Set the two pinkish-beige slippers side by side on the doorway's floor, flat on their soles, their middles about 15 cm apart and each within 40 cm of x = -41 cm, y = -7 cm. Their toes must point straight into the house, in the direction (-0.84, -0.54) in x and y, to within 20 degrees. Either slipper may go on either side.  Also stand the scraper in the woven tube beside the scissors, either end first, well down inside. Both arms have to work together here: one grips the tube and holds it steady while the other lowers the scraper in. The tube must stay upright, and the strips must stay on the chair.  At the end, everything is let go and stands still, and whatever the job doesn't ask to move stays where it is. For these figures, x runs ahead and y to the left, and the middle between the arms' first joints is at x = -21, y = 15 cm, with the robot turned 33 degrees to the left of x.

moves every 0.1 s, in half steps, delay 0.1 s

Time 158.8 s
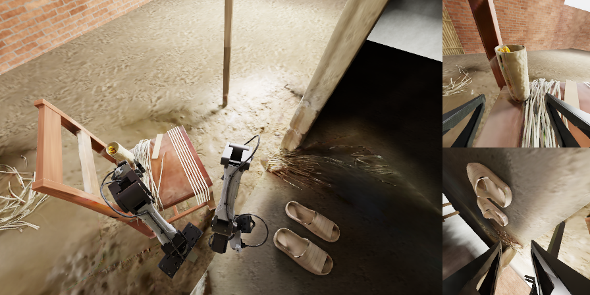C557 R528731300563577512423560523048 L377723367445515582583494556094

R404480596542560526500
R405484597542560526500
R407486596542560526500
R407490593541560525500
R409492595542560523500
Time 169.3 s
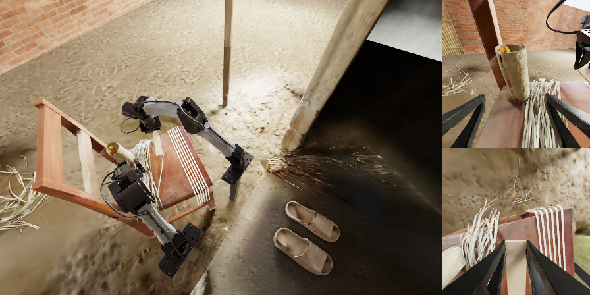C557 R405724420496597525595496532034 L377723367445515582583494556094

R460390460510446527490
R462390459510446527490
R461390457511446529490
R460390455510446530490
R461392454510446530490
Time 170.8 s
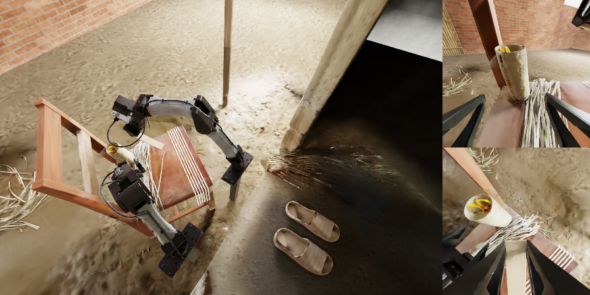C557 R388698397450586511529505596034 L377723367445515582583494556094

R476386441511444539490
R479384438511444539490
R481382437513444540490
R485386439511448539490
R488388444511452539490
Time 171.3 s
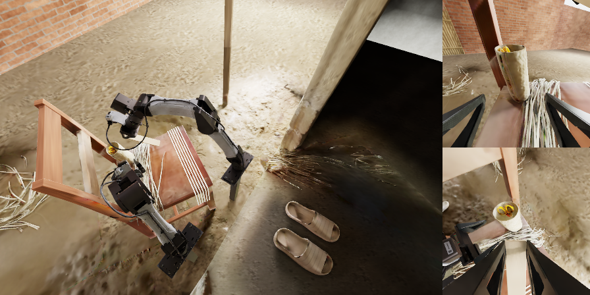C557 R384691388439579498498501600034 L377723367445515582583494556094

R493398453508462534490
R497406462505470531490
R500414473502480526490
R503418478501486524490
R503420480499490523490
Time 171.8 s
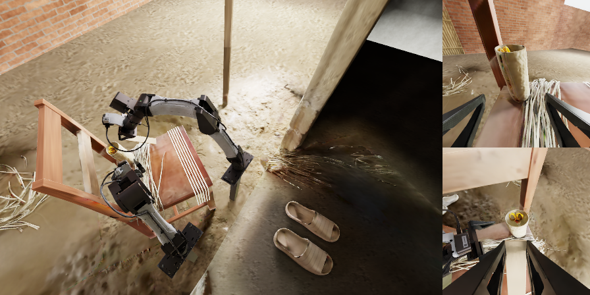C557 R383687383434575490481497598034 L377723367445515582583494556094

R504420482499492523490
R504418485499494523490
R505420484498494521490
R504426485500494520490
R502446489501496514490
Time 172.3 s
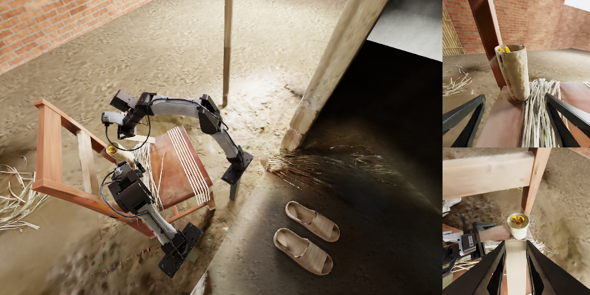C557 R383682382431571488479496598034 L377723367445515582583494556094

R498474494500498507490
R496496501
R495504504
R495504504
R496504505
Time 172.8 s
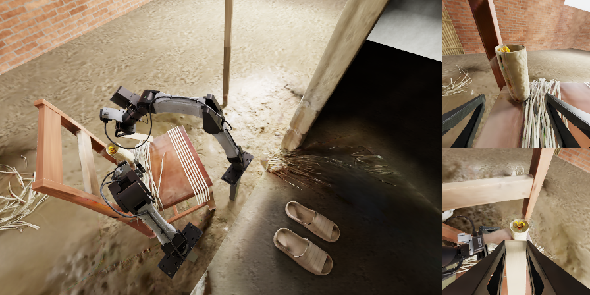C557 R383676380427567487477495597034 L377723367445515582583494556094

R498506504
R498510504
R498512504
R498512504
R500512503
R500510503
R501508502
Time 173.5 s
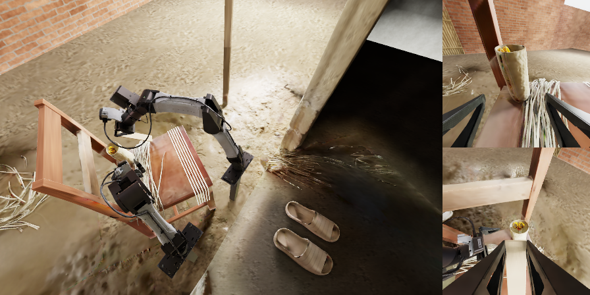C557 R383676381427567487477494597034 L377723367445515582583494556094

R501504502
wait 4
R497498500498500504490 L493502510501504502500
R493496500497498510490 L487504520504506502500
R484488499493496520490 L471506539506514505500
R476480495489492533490 L460506554510522507500
R472462496487492542490 L460502560512524509500
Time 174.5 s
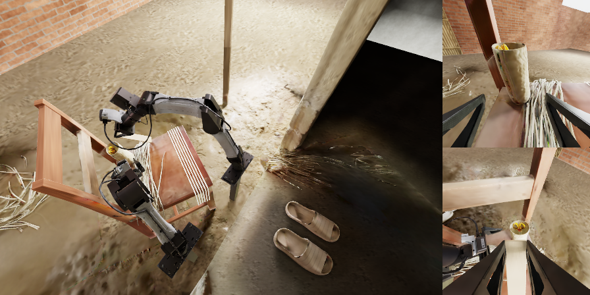C557 R381679380426566485476495597034 L375725371447513584584494554094

R469434495485492553490 L468502558512524509500
R467408492485490561490 L482502556509524506500
R468400491485490563490 L486502552509522506500
R468400491485488563490 L488502541508518504500
R471408491485488563490 L491506529506514501500
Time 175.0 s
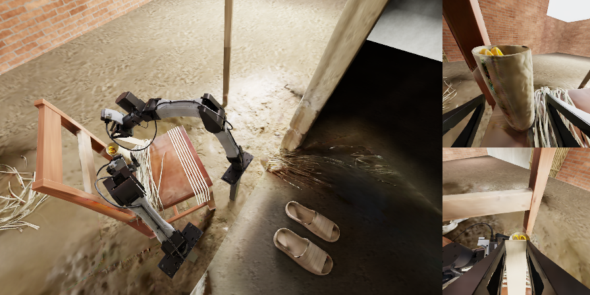C557 R375679381415547477473498596034 L368726381458506590590495543094

R473410490484488562490 L495506516503508500500
R476414491484488562490 L496502508
R473420490484490559490 L498500504
R470438493485490553490 L497500502
R478464494489492538490 L497500502
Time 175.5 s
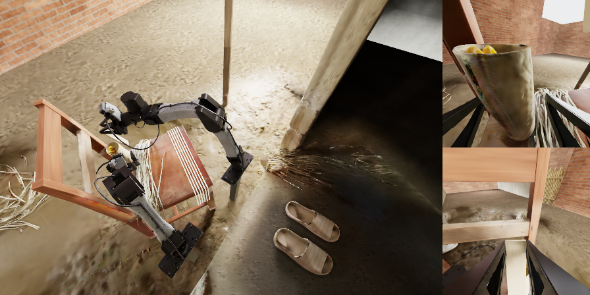C557 R369667380406516470469496595034 L368726384461504592592495539094

R481482494490494527490 L497500502
R485486496493496520490 L497500502
R485486496493498518490 L496502501
R485486496493498518490
R488482497495498516490
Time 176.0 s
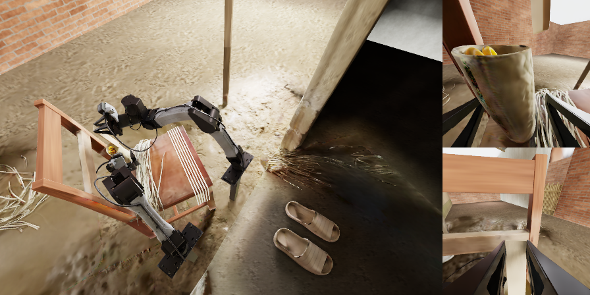C557 R364667379405503467467496594034 L367726384462504592592495538094

R486476498495500516490
R485472496496500518490
R488470497496500518490
R494472495496498515490
R498476494497498510490
